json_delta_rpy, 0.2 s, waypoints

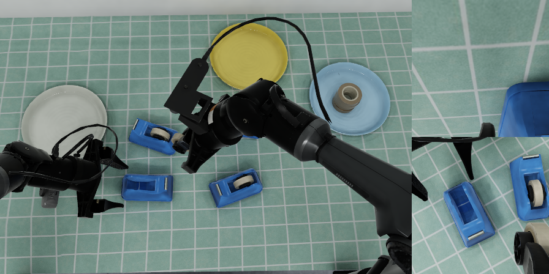R 254 6 177, 17 48 -86, 88 -47 -9, 11. L 205 147 50, -1 -57 -82, 100 -8 5, 71. Camera -1 0 858, 35 -3 -93, -3 -100 3

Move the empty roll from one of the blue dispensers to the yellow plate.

{"right": {"position": {"x": 12.1, "y": -35.0, "z": 10.4}, "rotation": {"roll": 0.5, "pitch": -0.3, "yaw": -8.7}, "grip": 0.00}, "left": {"position": {"x": 4.2, "y": -1.4, "z": 17.3}, "rotation": {"roll": 1.9, "pitch": -6.2, "yaw": -4.1}, "grip": 0.73}}
